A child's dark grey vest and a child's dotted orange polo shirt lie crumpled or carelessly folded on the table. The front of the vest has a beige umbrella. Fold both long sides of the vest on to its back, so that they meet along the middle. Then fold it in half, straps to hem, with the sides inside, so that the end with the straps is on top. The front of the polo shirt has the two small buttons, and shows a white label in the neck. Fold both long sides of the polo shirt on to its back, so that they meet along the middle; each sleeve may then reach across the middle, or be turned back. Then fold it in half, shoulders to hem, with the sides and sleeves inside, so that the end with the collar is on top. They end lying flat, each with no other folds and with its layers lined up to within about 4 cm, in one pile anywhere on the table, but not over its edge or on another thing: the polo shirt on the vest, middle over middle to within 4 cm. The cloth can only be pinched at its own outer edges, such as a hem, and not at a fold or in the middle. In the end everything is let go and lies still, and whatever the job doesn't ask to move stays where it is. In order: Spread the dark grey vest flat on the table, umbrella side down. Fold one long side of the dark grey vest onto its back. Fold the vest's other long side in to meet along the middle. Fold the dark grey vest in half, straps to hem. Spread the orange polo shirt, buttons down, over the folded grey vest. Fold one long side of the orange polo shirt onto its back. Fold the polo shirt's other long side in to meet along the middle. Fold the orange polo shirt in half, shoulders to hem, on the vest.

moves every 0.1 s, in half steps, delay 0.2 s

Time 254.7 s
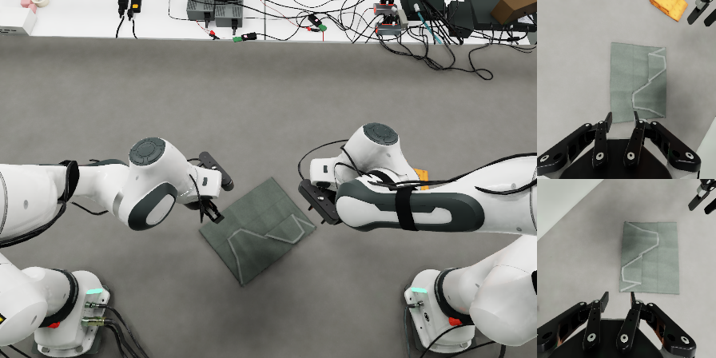C568 R542725309481596482435502576049e626588261 L469727311524597495563480425049e383588258

R491502496 L515498500
R491502496 L513500499
R491502494 L509500499
R495502496 L504502500
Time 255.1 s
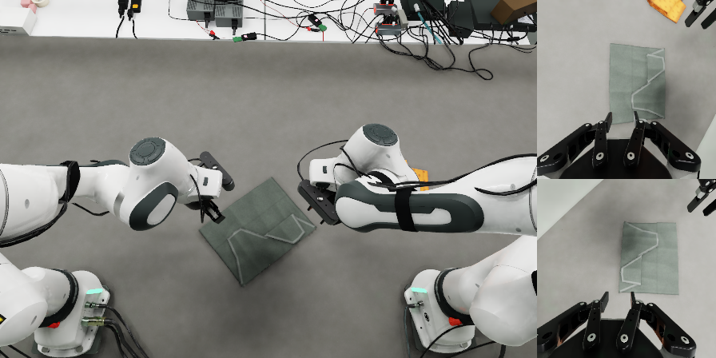C568 R541725309480596482435501576049e625588261 L470727311526596495563480425049e383588258

hold
hold
hold
hold
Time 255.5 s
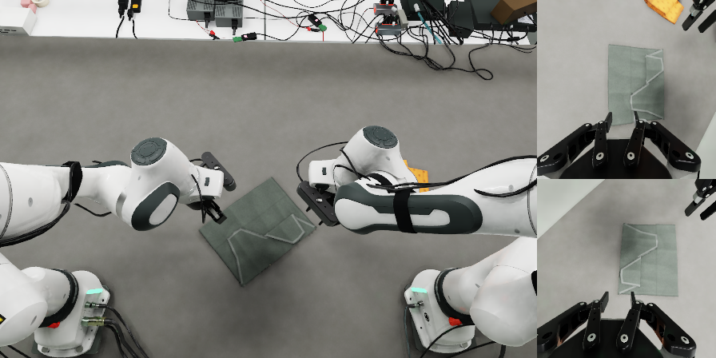C568 R540726309479596482435500576049e625588261 L471727311526596495562479425049e384589259

hold
R495510496 L504508495
R490520492 L510518491
R480544481 L523544481
R472562473 L533562472
R472562473 L533566472
R471560475 L532564474
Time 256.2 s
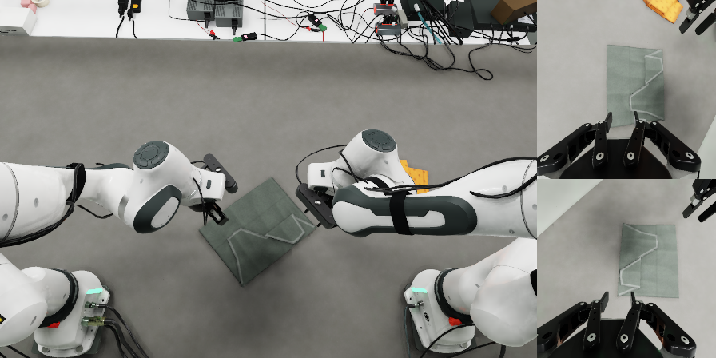C568 R539728307479596483435499576049e623589262 L473729310527596496561480424049e386589261

R473552481 L530556480
R474542485 L528546483
R472532489 L523536486
R471524491 L520528489
